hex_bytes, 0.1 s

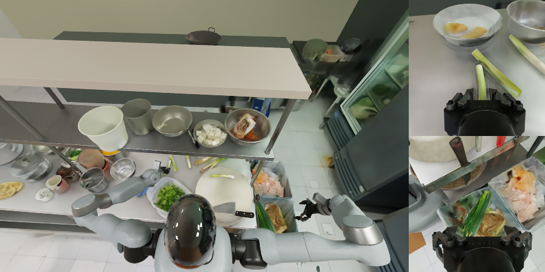R 564 1152 354, -31 93 22, 59 1 81, 100. L -275 1239 696, 16 75 64, 97 -1 -23, 34. Camera 1249, 0 77 63, 100 0 0

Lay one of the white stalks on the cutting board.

80080080080080080001B8008008008027FF809CB3
